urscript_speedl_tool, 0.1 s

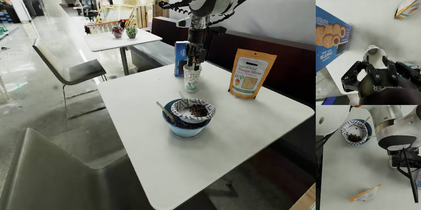R 159 295 699, -1 100 -2, 35 -1 -94, 54. Camera 422, -2 60 80, 100 4 0

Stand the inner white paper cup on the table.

speedl(in_tool([0.000, -0.001, 0.026, 0.00, 0.00, 0.00]), a=5)
rq_move(98)
